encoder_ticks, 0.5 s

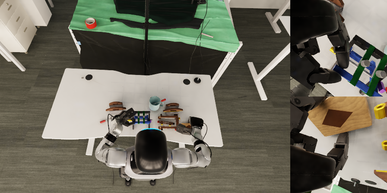R joints -2 -50 23 21 -31 10 -8, 263 -304 11, 1 0 -100, 100 -1 1, 64, tips -1 40 133, -2 114 128, -44 44 62. L joints -13 32 -25 -16 7 57 -17, 265 85 96, -24 -65 -72, -95 -1 32, 13, tips 18 -71 128, 17 -87 130, -33 -36 59. Camera -133 37 1129, 50 -3 -87, -1 -100 2
2022,1485,2313,2290,1694,2167,1956,64,-1,40,133,-2,114,128,-44,44,62,1896,2413,1769,1866,2130,2697,1857,13,18,-71,128,17,-87,130,-33,-36,59

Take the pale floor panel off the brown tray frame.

2023,1483,2312,2291,1695,2162,1951,76,-1,39,133,-4,122,128,-44,44,62,1897,2413,1770,1869,2129,2692,1857,28,17,-68,129,17,-90,131,-33,-36,59
